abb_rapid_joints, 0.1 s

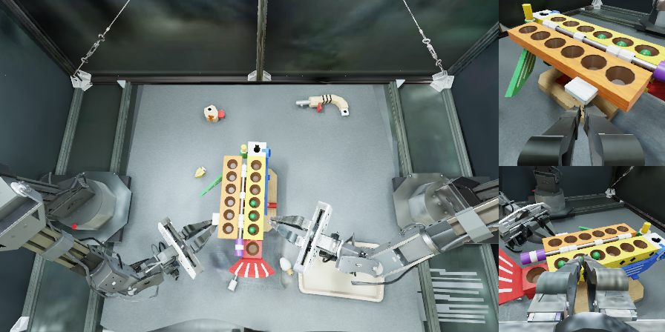R joints 27 1 39 -95 48 -58, -57 -22 178, 38 84 -38, 92 -40 5, 0. L joints -45 12 49 83 68 30, -55 124 100, 59 -71 -38, -77 -64 2, 0. Camera -146 29 828, 32 1 -95, 1 -100 0
T_ROB_R: MoveAbsJ [27.1,1.3,38.6,-94.9,47.5,-58.2], vmax, fine, tool0;
T_ROB_R: g_MoveTo 0.0;
T_ROB_L: MoveAbsJ [-45.2,11.6,49.4,83.1,67.7,30.0], vmax, fine, tool0;
T_ROB_L: g_MoveTo 0.0;

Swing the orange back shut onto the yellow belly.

T_ROB_R: MoveAbsJ [25.2,3.1,36.8,-97.2,46.4,-55.7], vmax, fine, tool0;
T_ROB_L: MoveAbsJ [-43.6,11.7,49.5,84.5,67.2,30.2], vmax, fine, tool0;
